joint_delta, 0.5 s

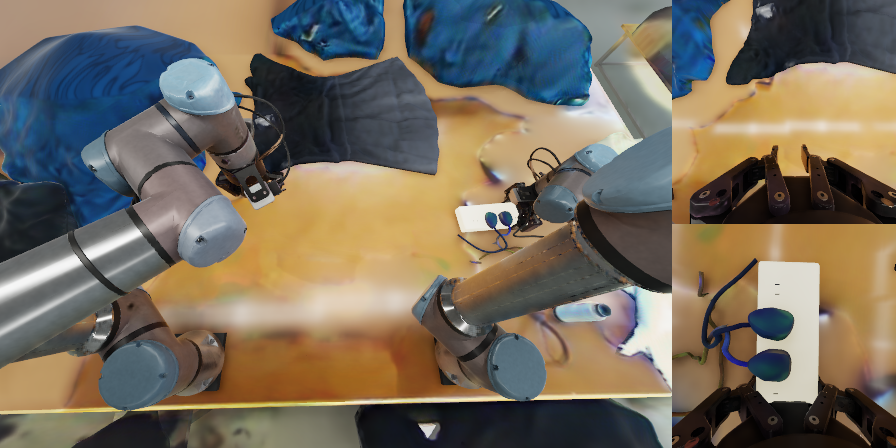R joints 43 -76 127 -141 -90 40, 407 -594 18, 0 0 -100, 100 8 0, 81. L joints 43 -102 116 -105 -89 -228, 369 162 234, 2 -1 -100, 2 -100 1, 39. Camera 77 -8 764, 38 -2 -92, -2 -100 1

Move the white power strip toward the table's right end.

R500513505482499501459
